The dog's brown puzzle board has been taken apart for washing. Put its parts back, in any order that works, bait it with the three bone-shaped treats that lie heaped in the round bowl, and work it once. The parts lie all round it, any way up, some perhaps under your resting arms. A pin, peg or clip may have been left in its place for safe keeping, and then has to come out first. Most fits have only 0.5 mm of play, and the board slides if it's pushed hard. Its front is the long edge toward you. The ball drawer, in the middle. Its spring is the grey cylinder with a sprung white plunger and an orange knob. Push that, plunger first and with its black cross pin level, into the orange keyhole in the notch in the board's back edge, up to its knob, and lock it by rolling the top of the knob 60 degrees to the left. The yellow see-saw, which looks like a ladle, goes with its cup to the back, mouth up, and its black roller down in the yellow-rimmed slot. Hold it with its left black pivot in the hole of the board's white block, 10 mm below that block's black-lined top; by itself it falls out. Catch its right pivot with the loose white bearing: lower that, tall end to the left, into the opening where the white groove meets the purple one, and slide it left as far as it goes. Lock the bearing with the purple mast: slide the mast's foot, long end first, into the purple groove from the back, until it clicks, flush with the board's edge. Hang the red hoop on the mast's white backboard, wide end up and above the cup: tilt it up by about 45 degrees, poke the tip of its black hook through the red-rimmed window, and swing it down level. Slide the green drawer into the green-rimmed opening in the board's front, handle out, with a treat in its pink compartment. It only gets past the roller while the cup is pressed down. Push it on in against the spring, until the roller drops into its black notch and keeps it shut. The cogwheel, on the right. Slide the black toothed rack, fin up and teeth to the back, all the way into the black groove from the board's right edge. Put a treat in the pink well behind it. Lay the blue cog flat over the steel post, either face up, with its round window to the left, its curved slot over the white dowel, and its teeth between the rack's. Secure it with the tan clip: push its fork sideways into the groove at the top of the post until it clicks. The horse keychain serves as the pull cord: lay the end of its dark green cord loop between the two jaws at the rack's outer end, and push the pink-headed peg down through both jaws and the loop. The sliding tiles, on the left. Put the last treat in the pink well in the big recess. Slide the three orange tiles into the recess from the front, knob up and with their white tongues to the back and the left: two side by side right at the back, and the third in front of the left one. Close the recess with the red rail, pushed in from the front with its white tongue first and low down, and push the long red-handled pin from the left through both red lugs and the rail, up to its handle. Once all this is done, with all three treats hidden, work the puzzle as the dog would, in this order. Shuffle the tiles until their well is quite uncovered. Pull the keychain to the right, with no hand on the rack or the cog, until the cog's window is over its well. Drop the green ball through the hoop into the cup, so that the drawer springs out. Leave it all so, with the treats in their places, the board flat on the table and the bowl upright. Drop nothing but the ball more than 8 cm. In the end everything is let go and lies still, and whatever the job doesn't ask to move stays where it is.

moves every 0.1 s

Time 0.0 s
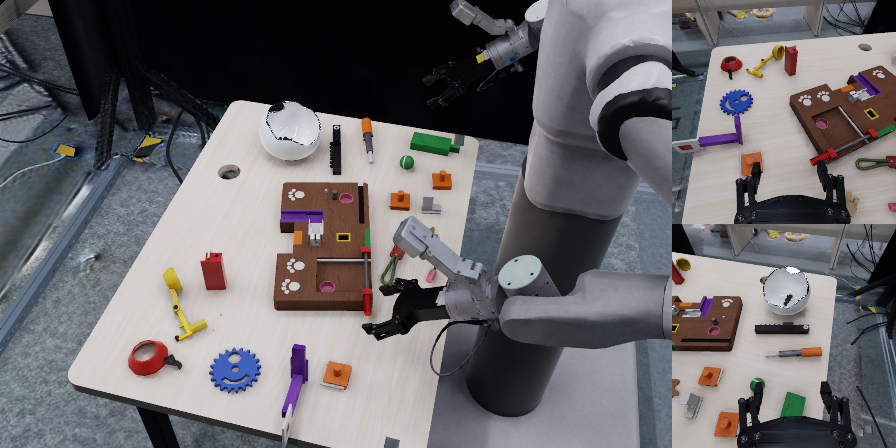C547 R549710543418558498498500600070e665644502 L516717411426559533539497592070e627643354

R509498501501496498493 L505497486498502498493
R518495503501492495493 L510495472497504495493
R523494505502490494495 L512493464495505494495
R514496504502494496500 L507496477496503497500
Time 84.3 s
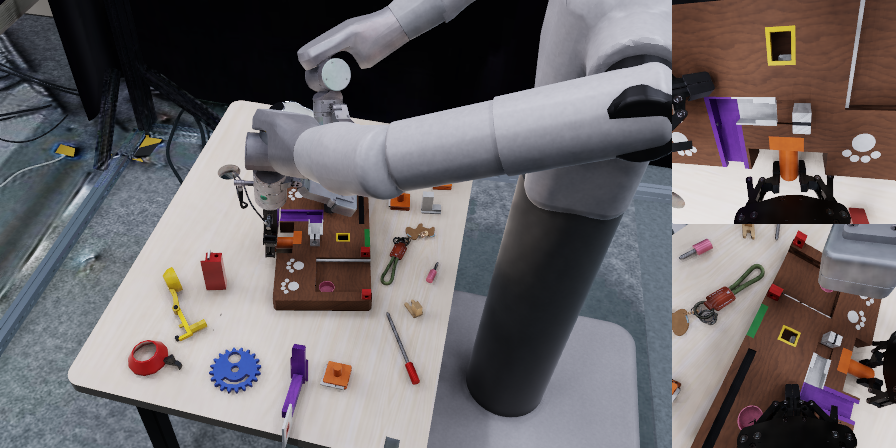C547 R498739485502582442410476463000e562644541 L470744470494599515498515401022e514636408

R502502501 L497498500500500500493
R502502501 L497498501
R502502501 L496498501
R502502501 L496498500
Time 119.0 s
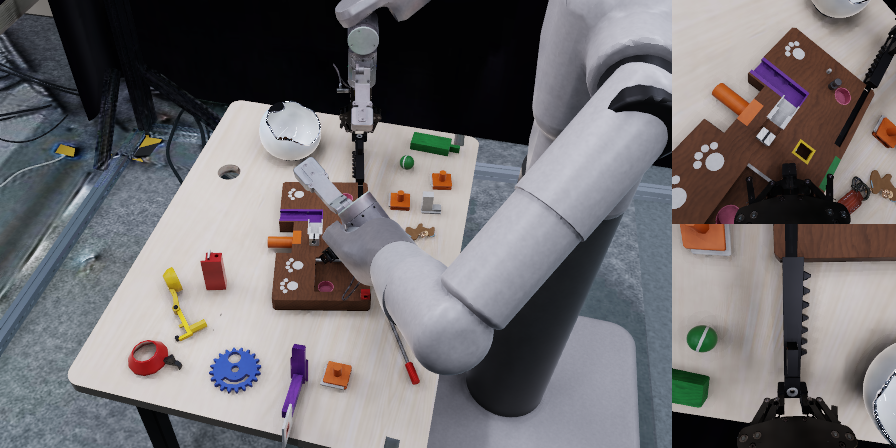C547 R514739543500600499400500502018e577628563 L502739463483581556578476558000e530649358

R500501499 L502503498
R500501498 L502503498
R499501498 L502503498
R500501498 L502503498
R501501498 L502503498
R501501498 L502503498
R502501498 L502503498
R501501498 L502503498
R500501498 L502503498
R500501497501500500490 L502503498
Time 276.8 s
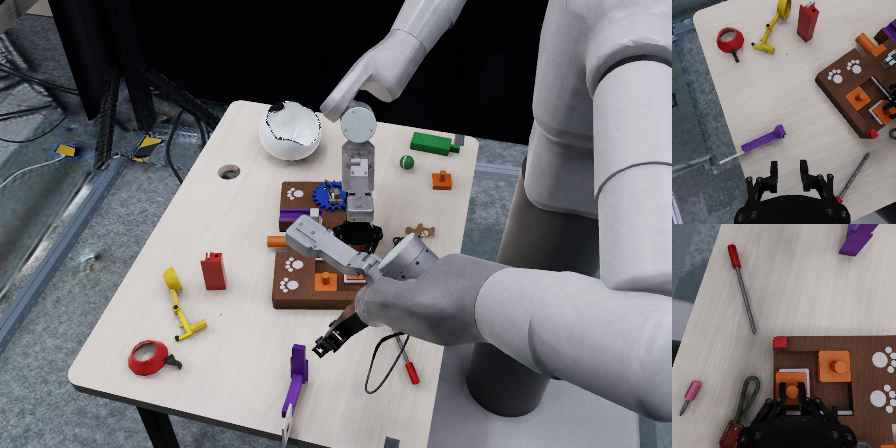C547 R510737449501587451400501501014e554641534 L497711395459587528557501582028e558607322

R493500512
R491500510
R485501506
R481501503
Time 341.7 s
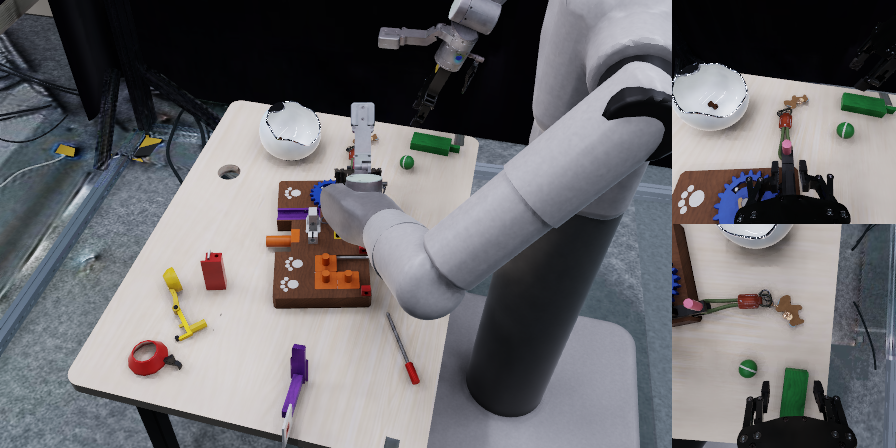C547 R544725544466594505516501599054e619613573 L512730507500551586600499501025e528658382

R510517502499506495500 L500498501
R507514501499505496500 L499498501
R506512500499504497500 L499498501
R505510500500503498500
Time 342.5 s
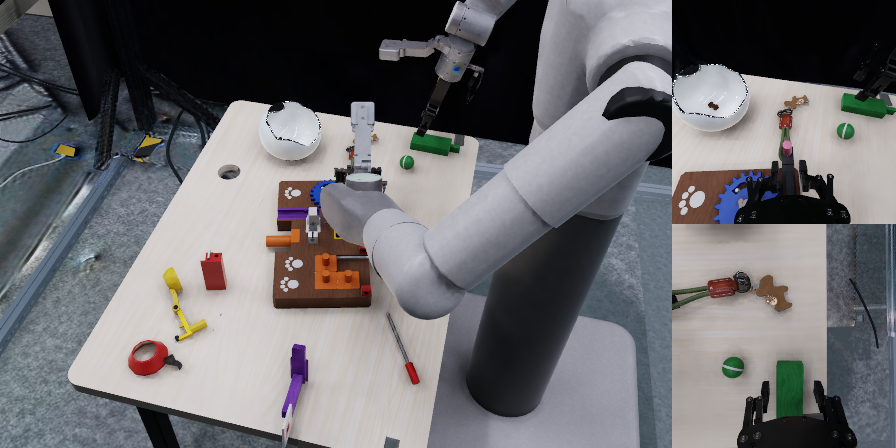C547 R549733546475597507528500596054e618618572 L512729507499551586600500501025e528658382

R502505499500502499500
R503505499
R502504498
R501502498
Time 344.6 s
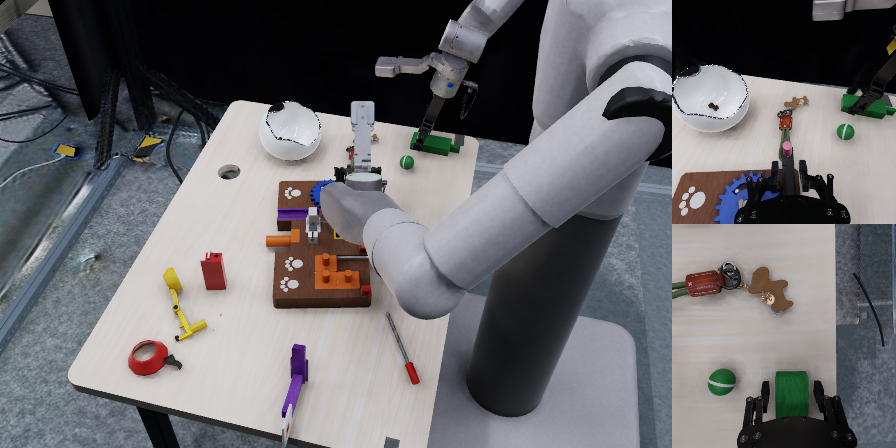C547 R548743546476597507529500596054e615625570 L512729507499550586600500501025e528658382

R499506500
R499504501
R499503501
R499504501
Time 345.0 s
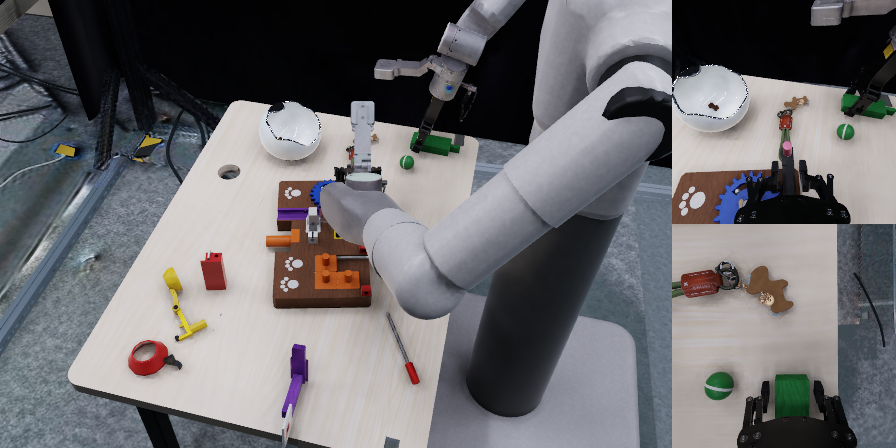C547 R548745546477597507529500596054e614627570 L512729507499550586600500501025e528658382

R499504500
R500502500500500500460
R500501500500500500460
R500500500500500500460
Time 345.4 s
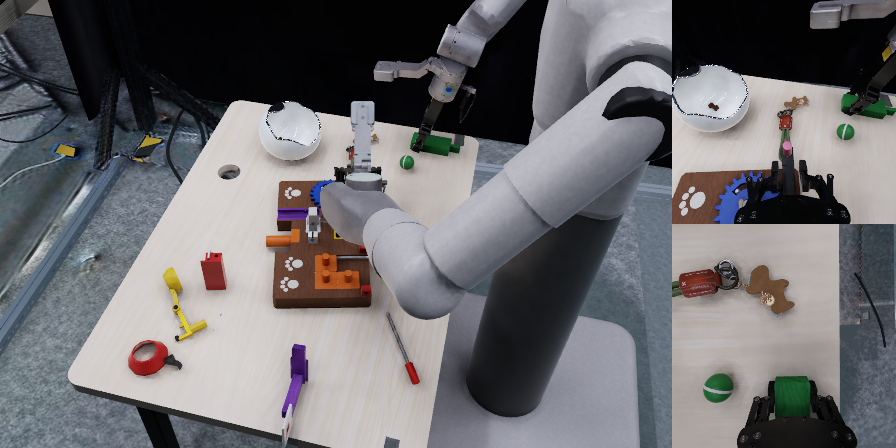C547 R547745546476597507529501596040e614627570 L512729507499550586600500501025e528658382

R500500501500500500462
R500500501500500500462
R500500500500500500462
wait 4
R499491499 L500497485501499498500
R498482498 L500493471502499496500
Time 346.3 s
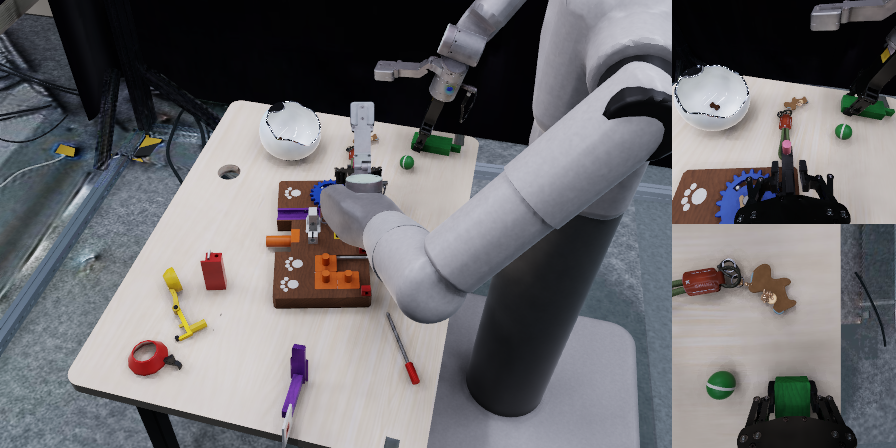C547 R548745545477597506529501596040e614627570 L512728506500550587600499501025e528658380

R497477499499500501490 L500493463501499495500
R488477491494500502490 L500492468502498492506
R482478481490499503490 L499491473504497490506
R477477477489499504490 L498492475505497489505
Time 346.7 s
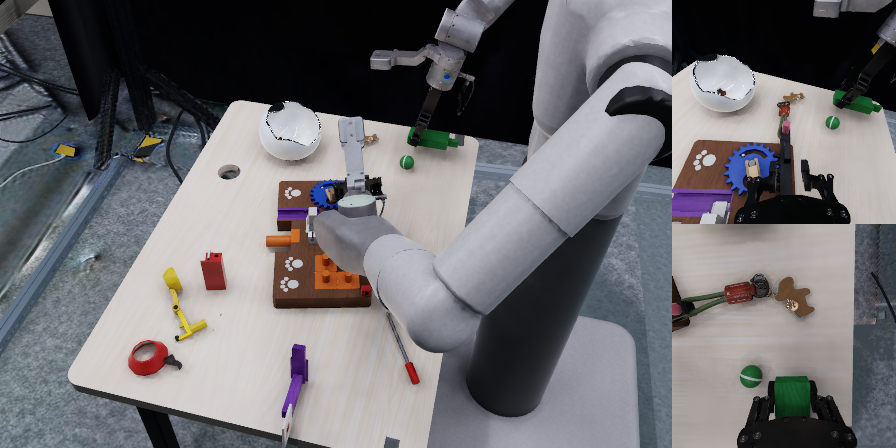C547 R544736539475597496528511595040e615623571 L511724492503545589599486504031e530655368

R485484486493500503490 L499496483503499493500
R484485486493500503490 L499495484502499494500
R482483480490499503490 L499491483503498491500
R477479475488499504490 L497491478504497489500e511499482
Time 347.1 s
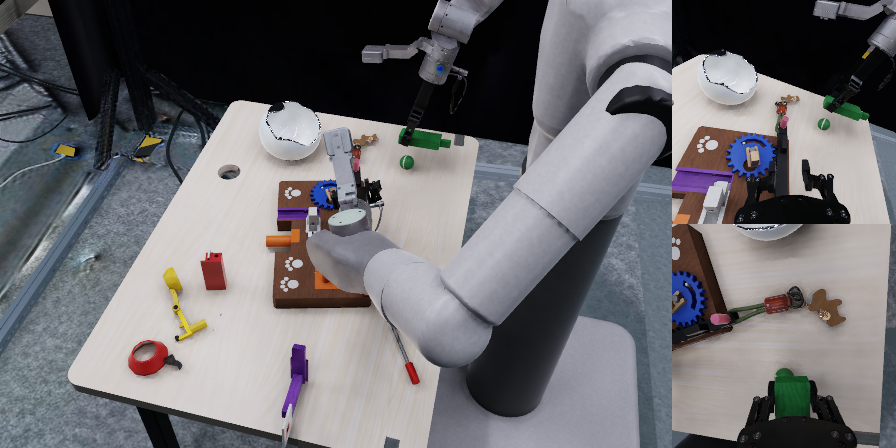C547 R538730531471594483527525593040e614622571 L511720485506541591596474505032e532653362

R484486485493500503490 L499494485503498493500e509501488
R484487483493499503490 L499495486503498493508
R481484476489499504490 L500492485504498491508
R476480473487499504490 L497491481504497490505
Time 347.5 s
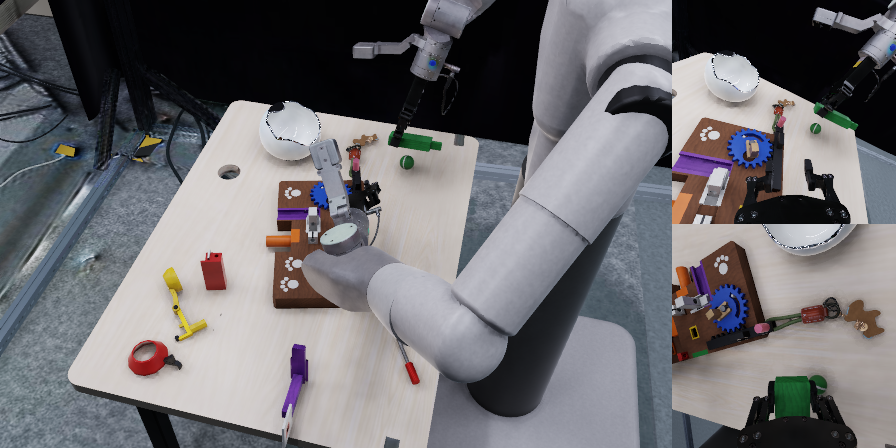C547 R531724522468590470524539589040e613623571 L510717479508535593592462507039e534652357

R484487485493499502490e499508498 L498495487502498493500
R483487485493499503490e499510497 L499495487502498493500
R483487477489500503490 L500492485504498490500
R481485472487499503490 L498493480504498489500
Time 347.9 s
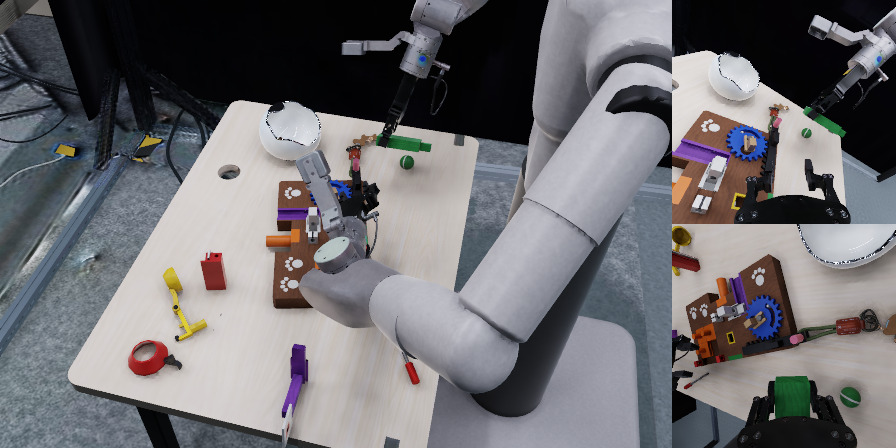C547 R525719514465584458522551583040e612626570 L510713474509529595586450507039e536651354

R487490484493499502490 L498497487502498494500
R484489484493500503490 L497497487502498494508
R481486477489500504490 L499493485504498490508
R477483472487499504490 L497494480504497489506
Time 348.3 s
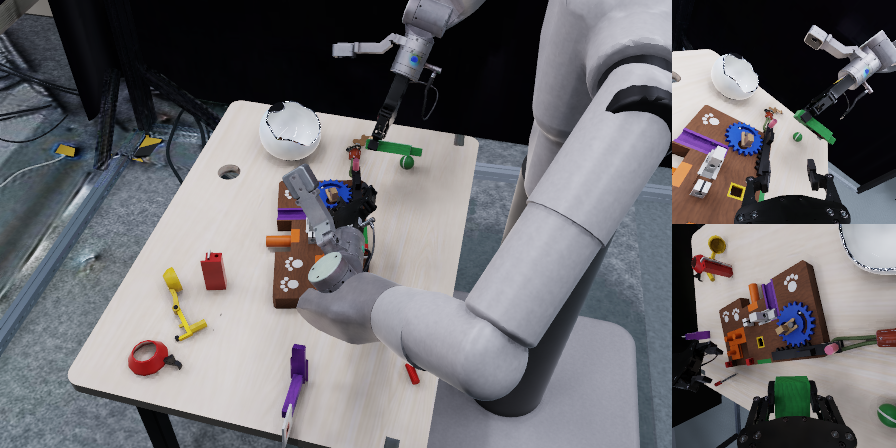C547 R520715507462577448519561577040e610629569 L509711470510524597581441506046e537650351

R477485473487499504490 L497496479503497489505
R476484472487499504490 L497496479503497488500
R478486472487499504490 L497495480504497489500
R476486472487499504490e488523487 L497496480504497489505e510501493
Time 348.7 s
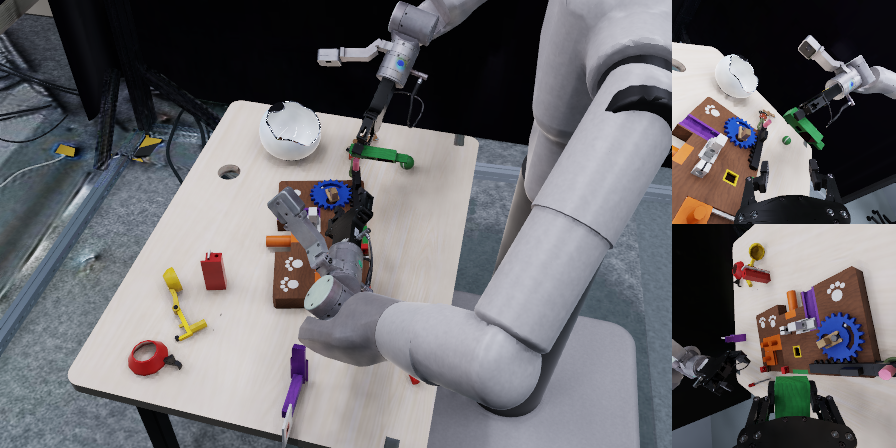C547 R510709494459562433514576563040e605637566 L508707461509516598568427505051e540648347

R476487472487499504490e487524485 L498496480504497489500
R478488471487499503490 L497496480504497489500
R480490471487499503490 L498497482504498489500
R477489471487499504490 L497498484504497488500
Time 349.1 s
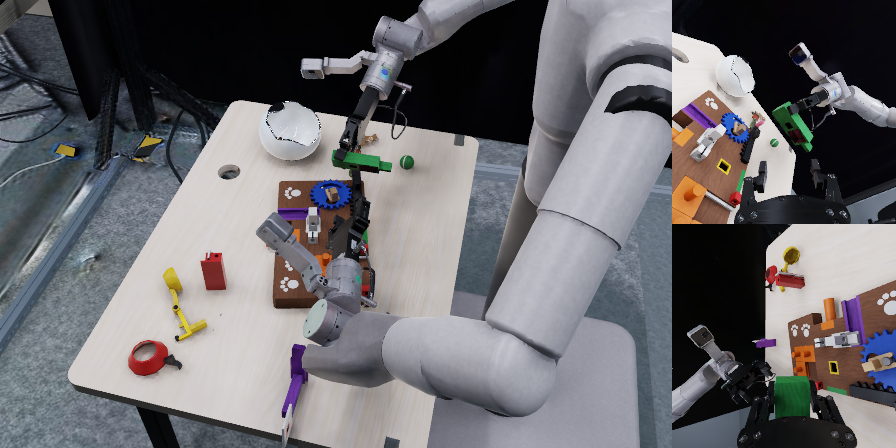C547 R502704483458547423509587548040e599645560 L506705454508508599555417502055e543649345

R478490472488499504490 L497498486504497489500
R478490471487499504490 L497498489504497489500
R477490470486498504490 L496498491504497488500
R479491472488498503490 L497498492504498489500
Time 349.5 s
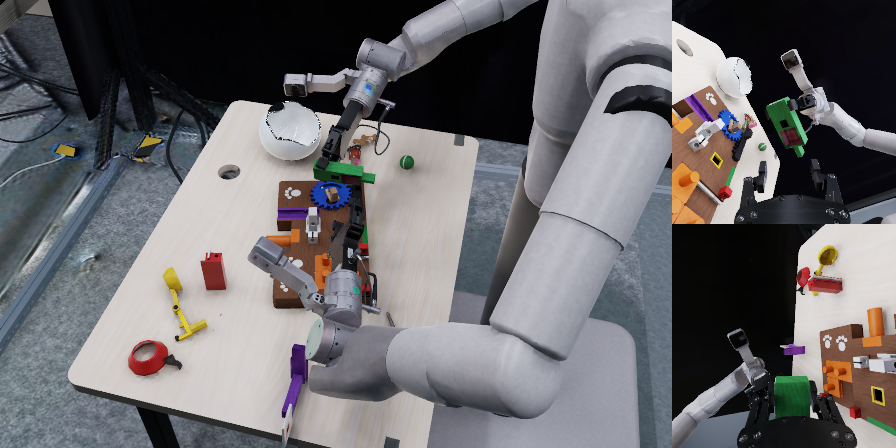C547 R494701472457530415503595531040e591652552 L505703450504501600541409499055e544649345

R478491472488499503490e480519473 L498499492504498489500
R478490471487499504490e479518470 L497499492504497489500
R479491472487500503490 L498499493504497490500
R487495483493500501490 L499500496502499494500
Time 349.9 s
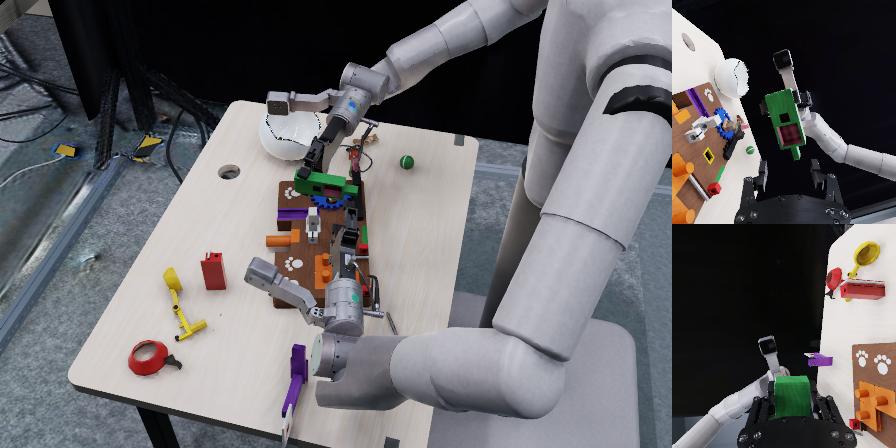C547 R487698462457514411499599516040e584658543 L504702448501495600528404495055e545650345

R494497494 L499500494503498491500
R497498500 L496497491506496485500
R498498501 L496499491507496483500
R499498500 L496499495506496484500e510509502
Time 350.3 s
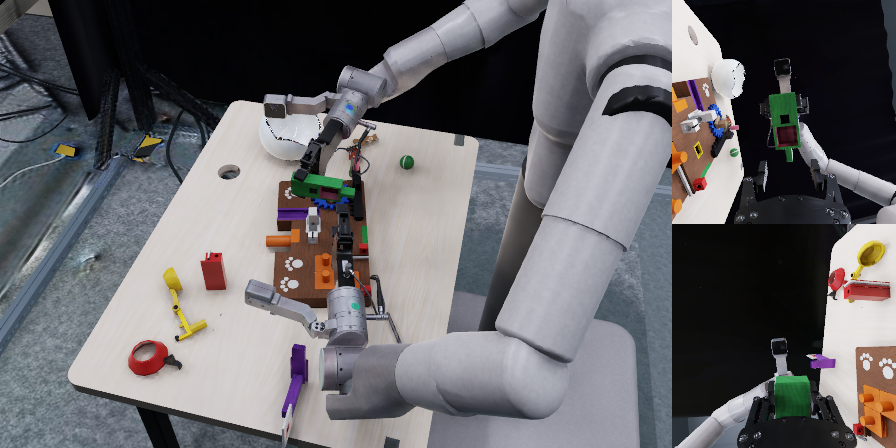C547 R486698461457513411499599515040e583658541 L502701445494487599508401488055e546651345

R499498500 L497499504503498490500e509509503
R499498500 L499499509501499497500
R499498500 L500498511
R499498500 L500499509
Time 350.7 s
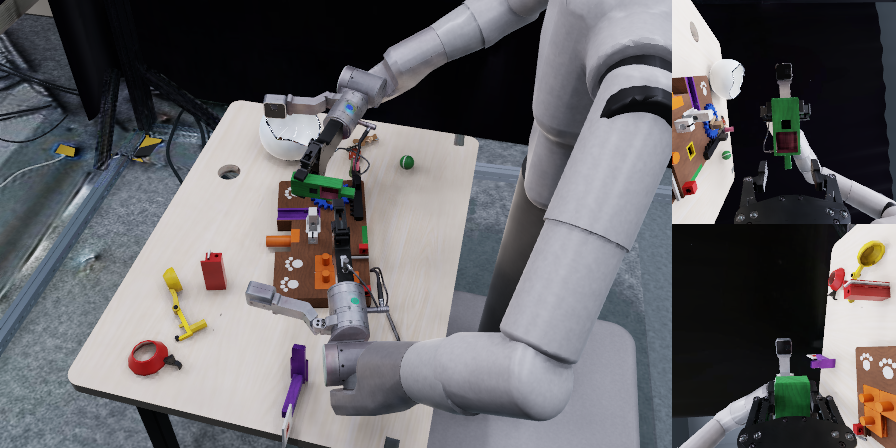C547 R486698461457513411499599515040e583658541 L501700448492486599503401486055e548653346

R499498500 L500499507
R499498500 L499498506
L499499506
L499499506
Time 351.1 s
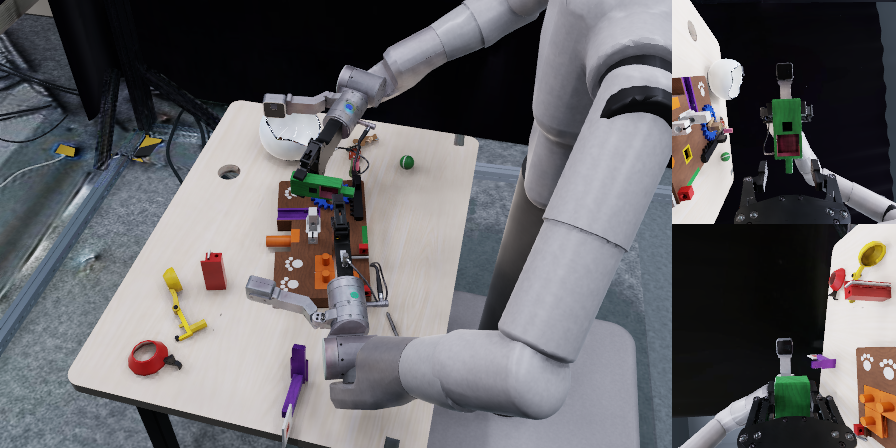C547 R485698461457513411499599515040e583658541 L501700450492486599503401486055e548654347

L500499505
L500499504
L500499502
hold
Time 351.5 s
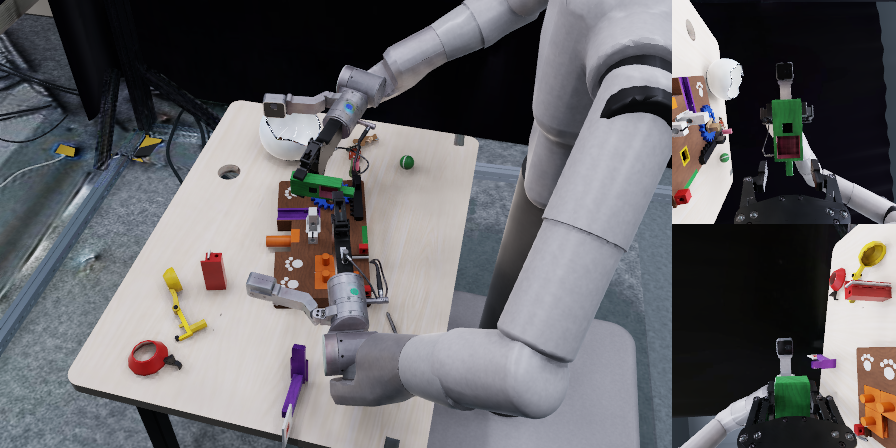C547 R485698461457513411499599515040e583658541 L501700452492486599503401486055e547655348

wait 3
L499499508501499499500
L498498515
L500497513
L500497510500499500500
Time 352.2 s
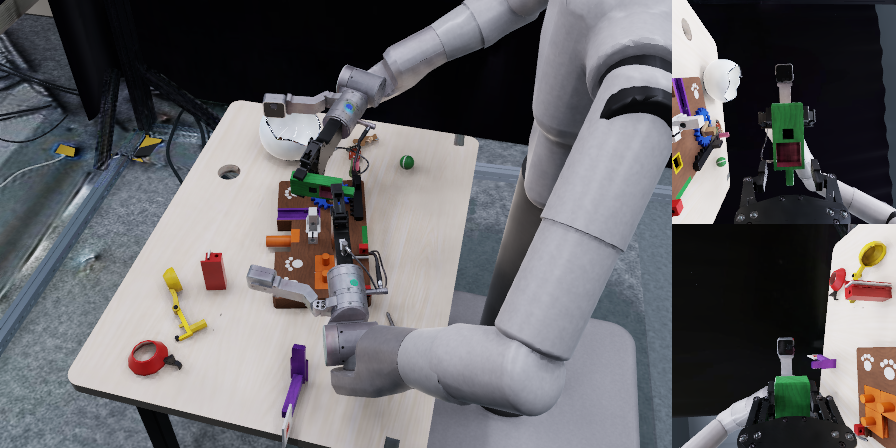C547 R485698461457513411499599515040e583658541 L501699455491485599502401485055e547656349

L499498509
L501498510
L500499508501499499500
L500499505
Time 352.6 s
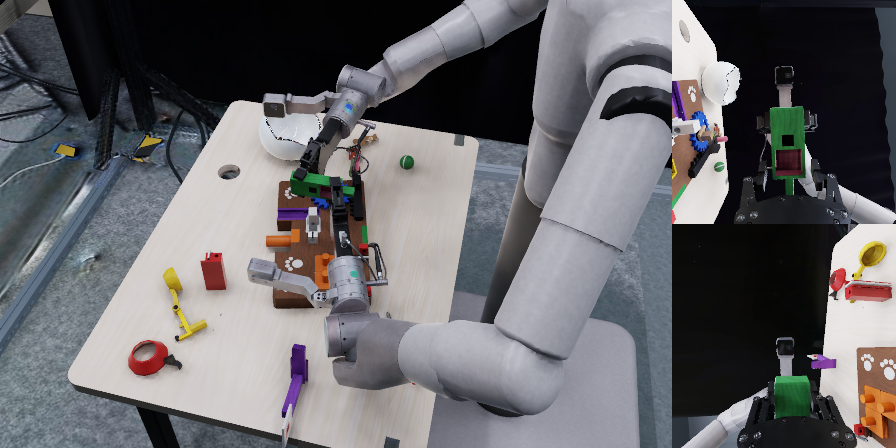C547 R485698461457513411499599515040e583658541 L500698459490485598502401486055e547657350

L501500504
L500500505
L500499505
L500499505
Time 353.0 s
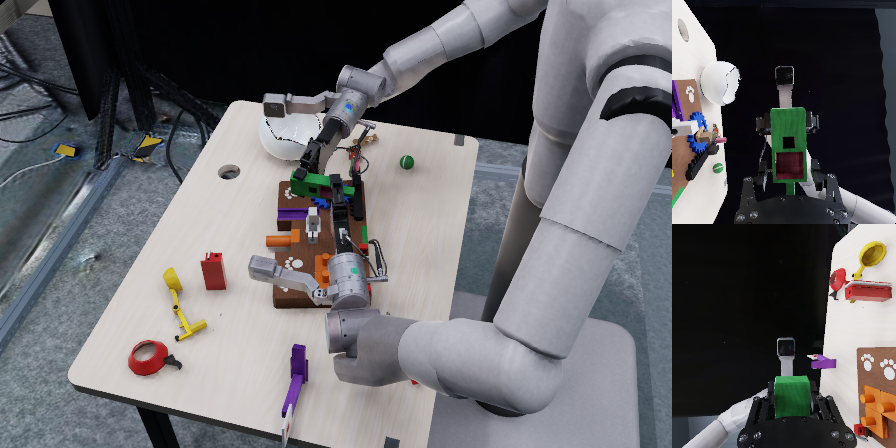C547 R485698461457513411499599515040e583658541 L500698461489485598502401485055e547657351

L500499505
L500499504
hold
hold
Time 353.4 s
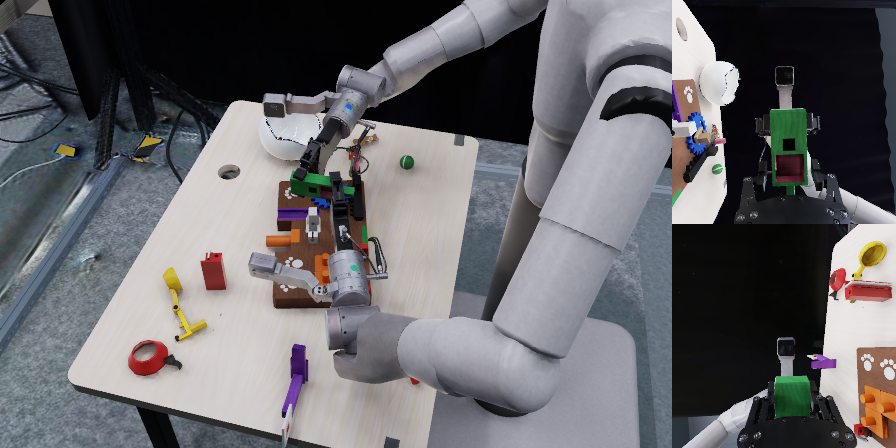C547 R485698461457513411499599515040e583658541 L500698462489485598502401485055e547658351

hold
L500500500500500500460
L500500500500500500460
L500500500500500500460
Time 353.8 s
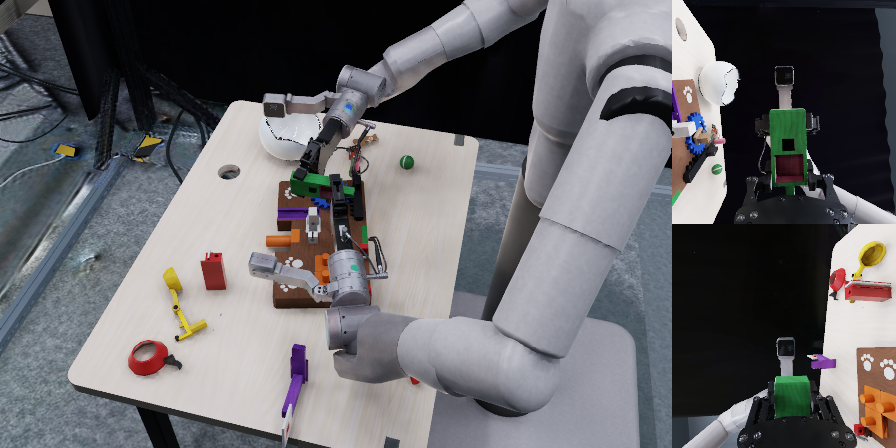C547 R485698461457513411499599515040e583658541 L500698462489485598502401485040e547658351

L500500500500500500462
L500500500500500500462
L500500500500500500462
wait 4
R500500500500500501514
R500500500500500501510
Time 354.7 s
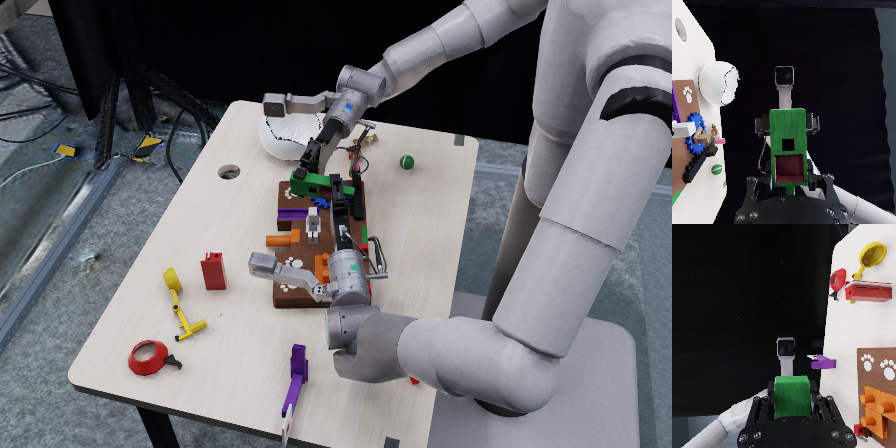C547 R485697461457512411498599514044e583658541 L500698462489485598502401485040e547658351

R500500500500500500508
R500502500
hold
hold
R501502501
R501502501
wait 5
R507500514
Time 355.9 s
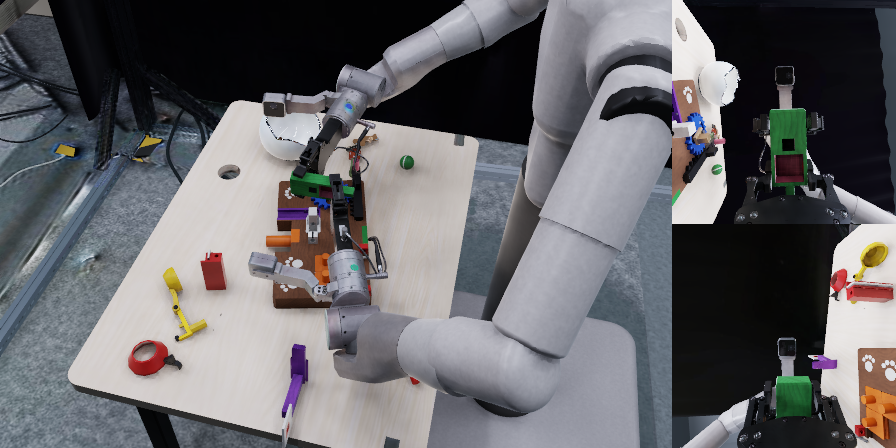C547 R485697461457512411498599514049e583658541 L500698462489485598502401485040e547658351

R513498527
R510499525
R508502525504497501500 L500500499
R510503529506494503500
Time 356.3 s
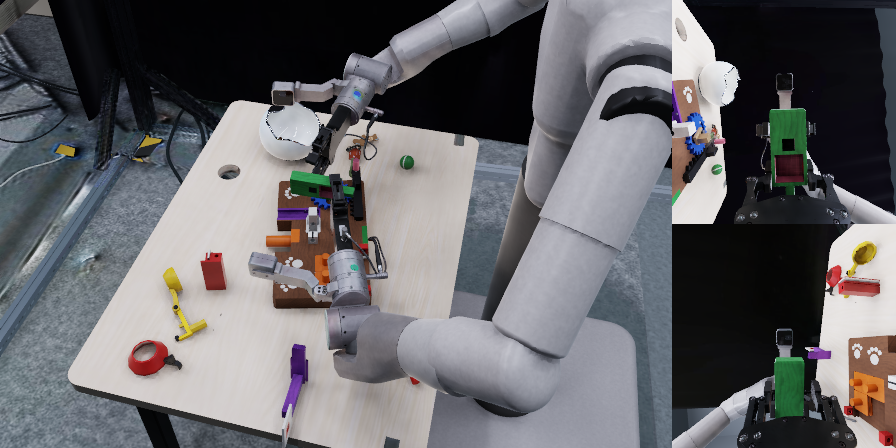C547 R491697470460514409496598517049e586655547 L500698462489485598502401485040e547658351

R504503525505497503500
R498508515508495503489 L500501498
R496513507513491505489 L500501497
R491512508515490507485 L505505494495500500490
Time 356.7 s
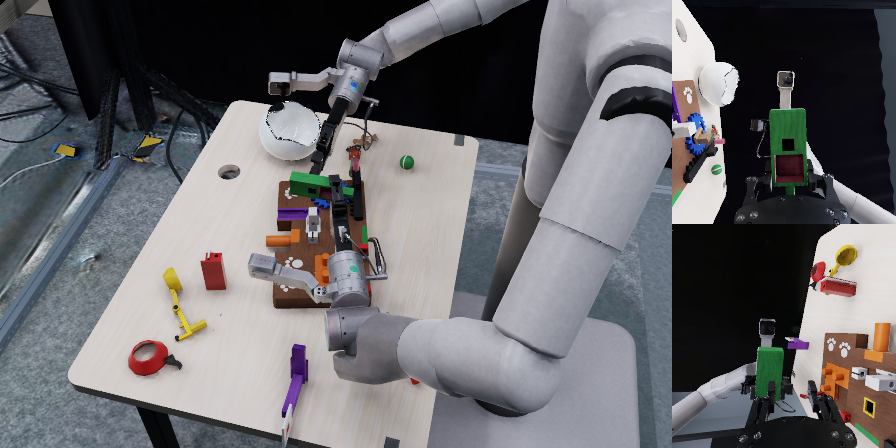C547 R492701477467524409491595528040e583651550 L500698461489485598502401485040e547657351

R491511507514489507490 L510509492490500501490
R492513507514489506487 L514511497485499501490
R491513508514489506491 L516512505483498501490
R491513507514489507487 L519510509482499501490
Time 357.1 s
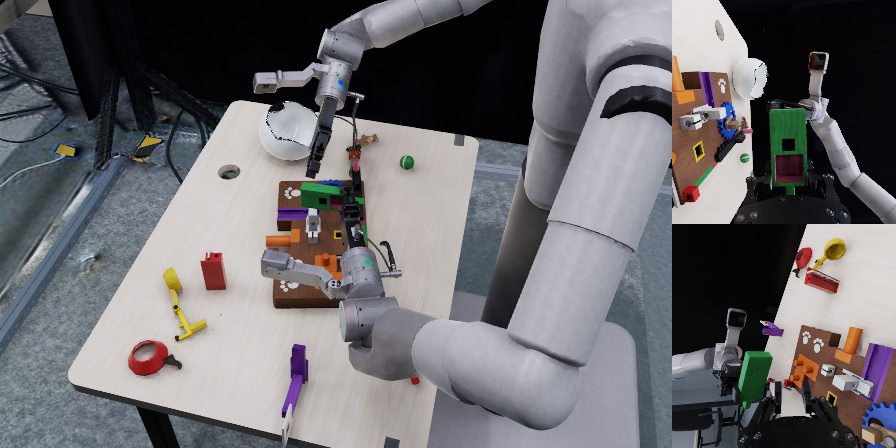C547 R490709480480542412475585546023e573646549 L505705461487509599503400509040e550652344

R490513507514490507491 L519510509482499501490
R491513507514489507489 L518510509482499501490
R492514507515489507493 L519511509482499501490
R491515507515489507493 L519511510482499501490
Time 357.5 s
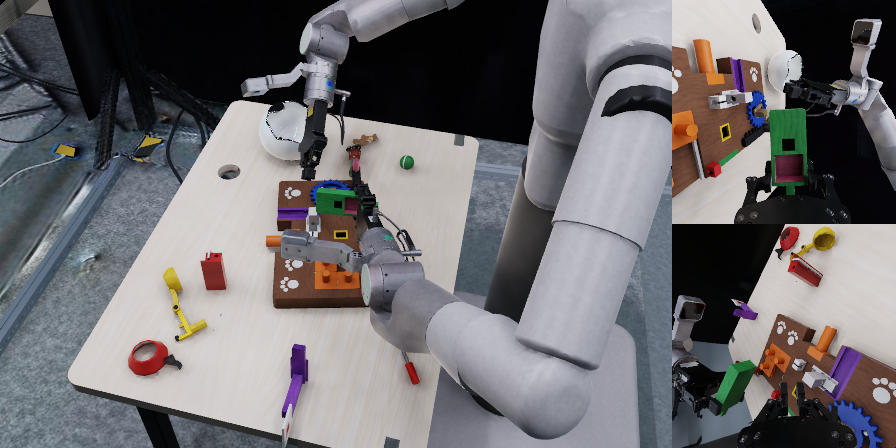C547 R488716484489559420460571558009e565642546 L512711464484536592504407537040e551649340

R492516506514489506500 L520511510482499501490e505505502
R492516506514489506493 L519512511482499501490e504510506
R492516506514489507500 L518511512483498501490
R492516506514489507500 L519512512483498501490
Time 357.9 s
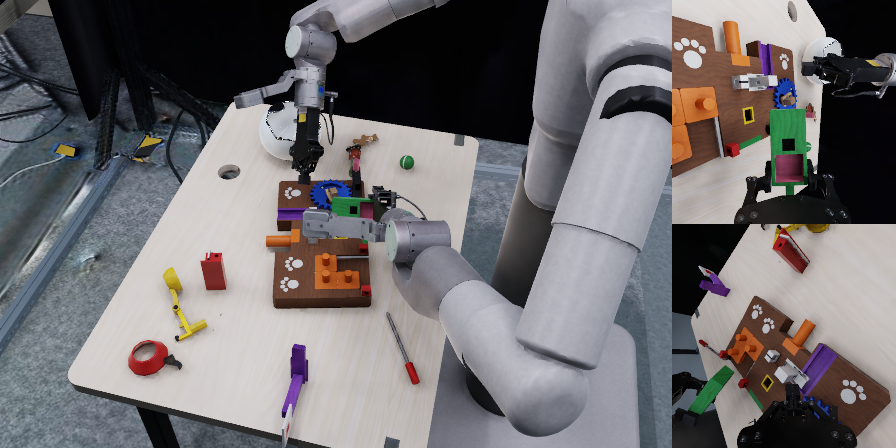C547 R486724488494574433445554564000e559639542 L518718466481560578503421561040e551653343

R493517506514489506500 L519512512483499501490
R492518506514488506500 L519513513483499501490
R492519506514488506500 L518514513483499501490
R493519505515489507500e491502485 L519515514482499500490
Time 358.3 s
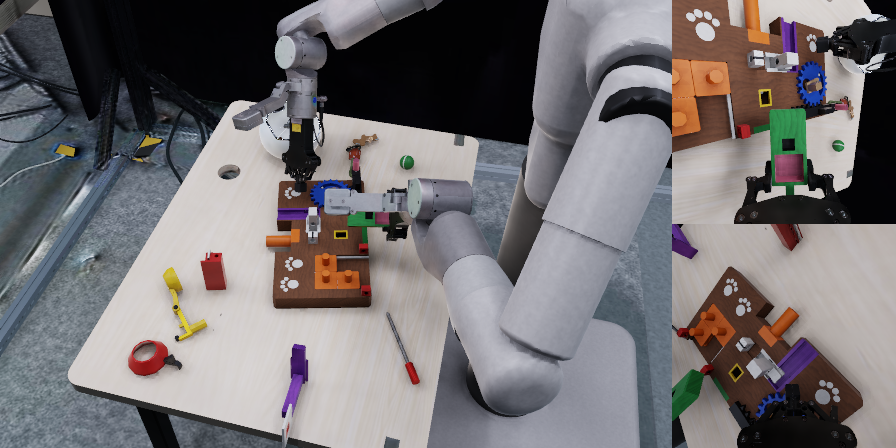C547 R483732492497586449431535563000e553637537 L526725469479579558502441581040e550660354

R493519505515489507500e493503486 L518515513482499501490
R497514499507494503500 L517516514483499501490
R499511497 L518518513482499501490e502522547
R500507499 L517517512482499501490e503519550
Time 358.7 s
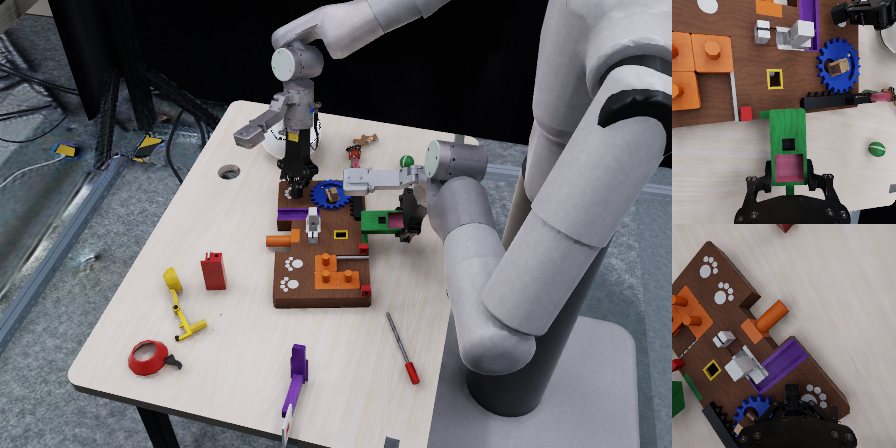C547 R482737493497590457425526561000e552638533 L531732472476590537502462593040e549668369

R501504498 L518516513482499500490
R501503498 L515517510482498501490
R501503498 L512515509483498501490
R501502498 L498508504488501504490e439459551
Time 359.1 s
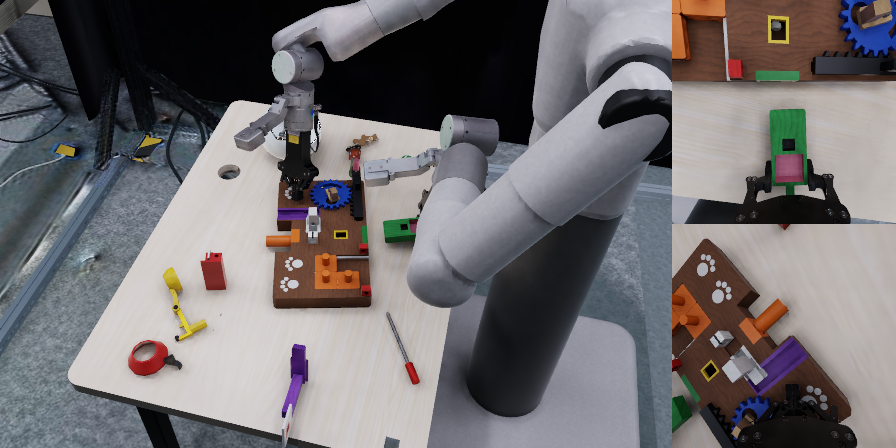C547 R482738493497590458425526561000e552639532 L541740475479597510497489599040e535665392

R501502498 L481503499493503507490
R500502499 L491507494495501502490
R500502499 L495508493495500501490
R501501498 L496506494496500501490e490489511
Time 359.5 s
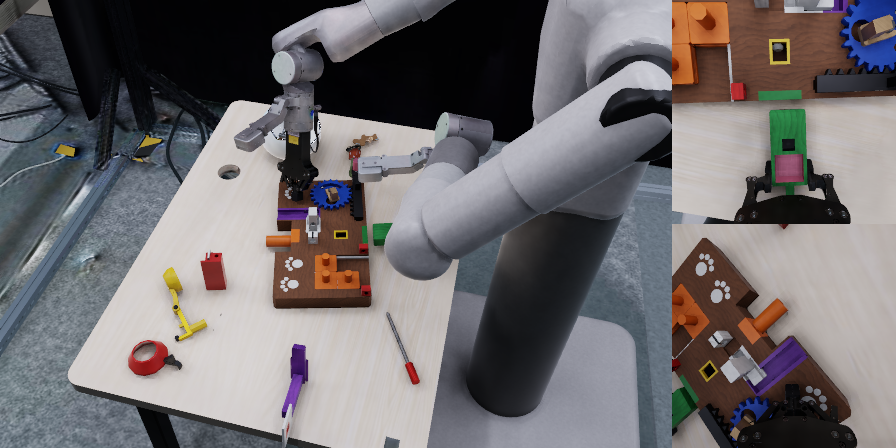C547 R482739493497590458425526561000e551639531 L537743473475597504499496600040e530660398

R501501498 L497505496497500500490e488487512
R501501498 L493503497498500502490
L495503498498500501490
R500501499 L497503497498500500490e494492508
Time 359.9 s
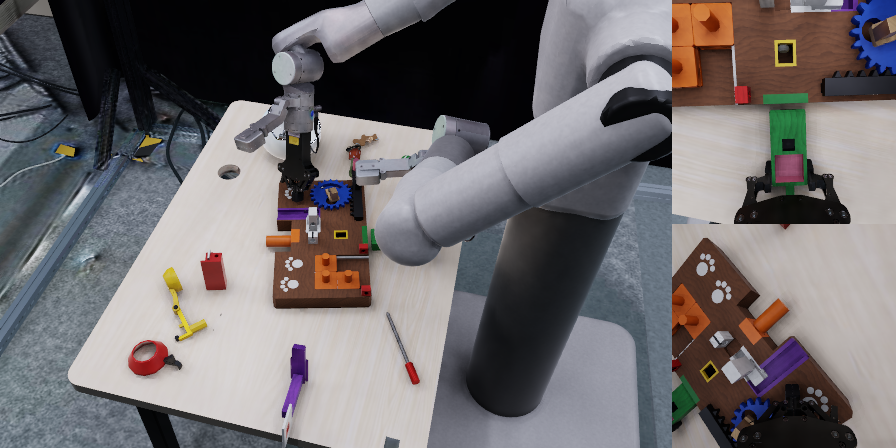C547 R482739493497590457425526561000e551639531 L536744472474597501499499600040e527657401

L498502498e493491509
R501503499 L496500500
R501504498
R501503498
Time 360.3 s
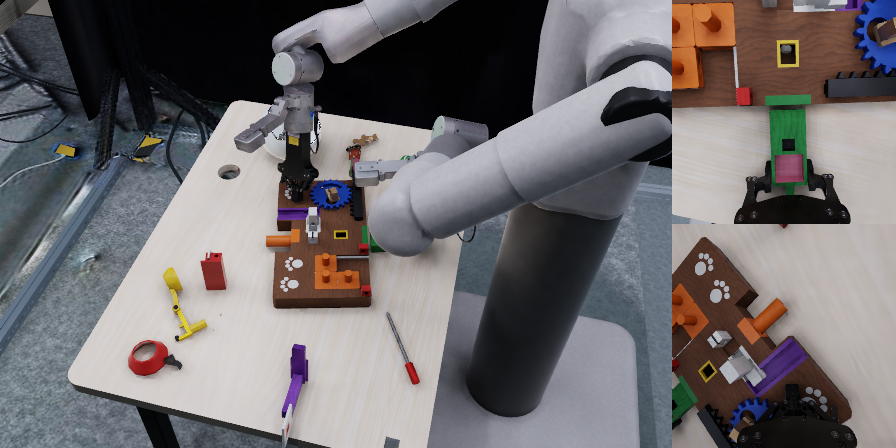C547 R482739493497590457425526561000e551639531 L536745471475597500499500600040e525655403

R501502498
R501502498
R501502498
R501502498
R501502498
R501502498
R501502498
R501502498
R501502498
R501502498
R501502498
R501502498
R501502498 L498500499499503504490
R501502498 L496501497499506508490
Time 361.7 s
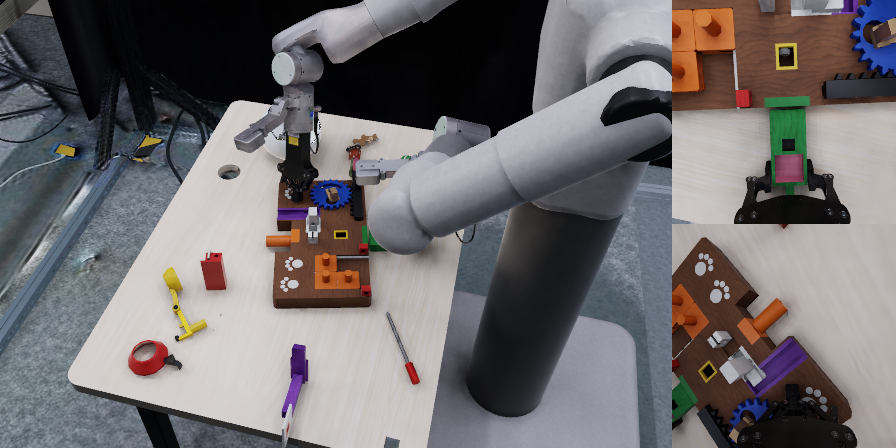C547 R482739493497590457425526561000e551639531 L535745471471596500501500600040e525654404

R501502498 L497500498500505506490
R501502498 L499500498e494492505
R501502498 L498499500e494491506
R501502498 L496499501
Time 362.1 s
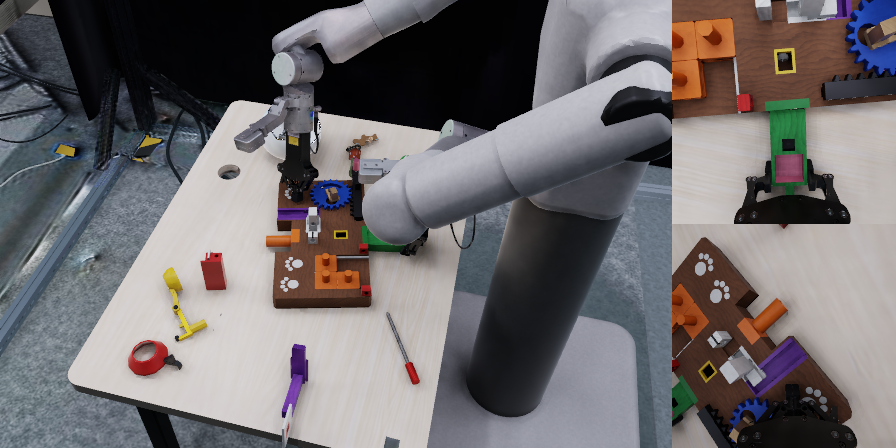C547 R482739493497590457425526561000e551639531 L534745471468595501504500600040e523652405

R501502498
R501502498 L500501499
R501502498 L500502499
R501502498 L500502499500500499490
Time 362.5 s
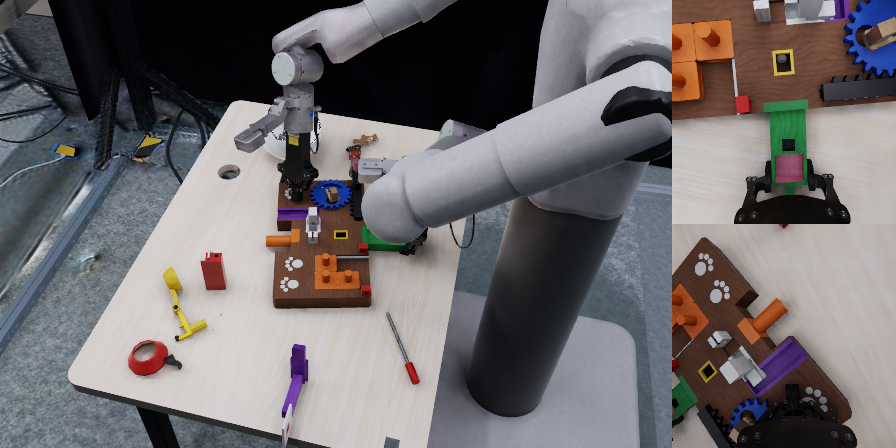C547 R482739493497590457425526561000e551639531 L534745471468595501504500600040e523652405

R501502498
R501502498 L499501498
R501502498 L499501498
R501502498 L499500497
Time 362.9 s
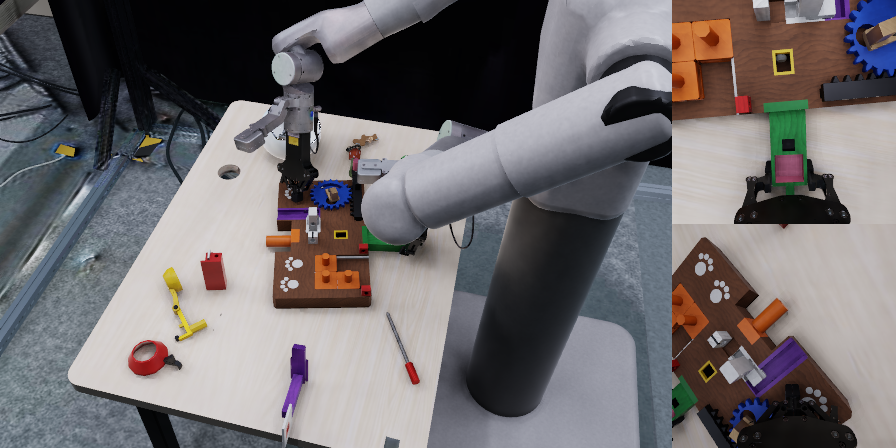C547 R482739493497590457425526561000e551639531 L534745471468595502504500600040e523652405

R501502498 L499500497499499499490
R501502498 L499500496
R501502498 L499500498
R501502498 L499500498500499499490
